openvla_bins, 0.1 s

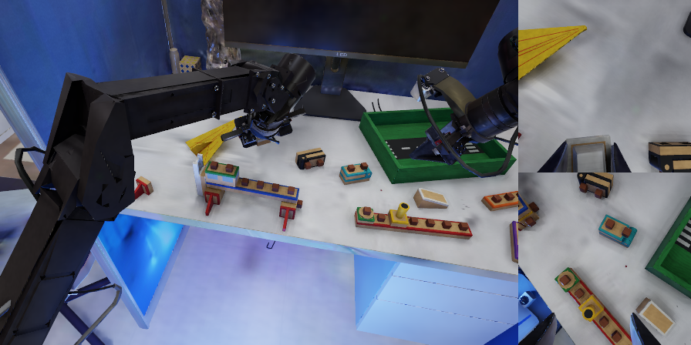R 282 -41 549, -38 34 86, 75 -44 50, 53. L 2 -85 692, -9 8 99, 94 -32 12, 31. Camera 536, 3 -71 -71

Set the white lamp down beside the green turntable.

129 127 128 128 128 128 156 137 134 125 128 134 134 0
